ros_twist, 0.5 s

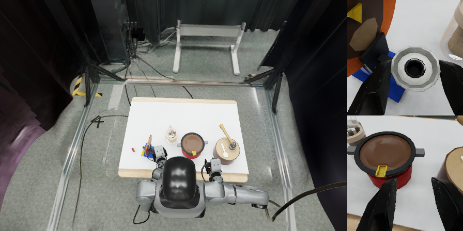R 199 -165 187, 89 17 -43, 18 -98 -1, 37. L 280 126 106, 82 24 -52, 28 -96 0, 50. Camera -124 22 1224, 50 1 -87, 2 -100 0

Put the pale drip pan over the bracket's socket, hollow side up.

right_twist: {linear: {x: 0.000, y: 0.000, z: 0.000}, angular: {x: 0.00, y: 0.00, z: 0.00}}
right_gripper: {position: 0.038}
left_twist: {linear: {x: -0.001, y: 0.000, z: -0.023}, angular: {x: 0.00, y: 0.00, z: 0.00}}
left_gripper: {position: 0.043}
